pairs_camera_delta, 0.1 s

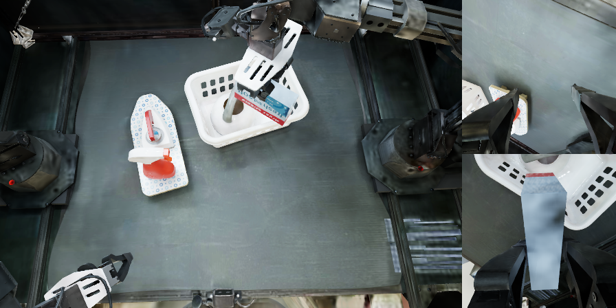R 70 -125 595, 1 35 94, 56 -78 28, 30. L -236 226 633, 33 -5 94, -83 46 32, 62. Camera 773, 1 -34 -94

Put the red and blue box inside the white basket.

R: position x=+23 y=-64 z=+25 rotation rx=+0.6 ry=+5.8 rz=+16.7 grip=-5 | L: grip=+1
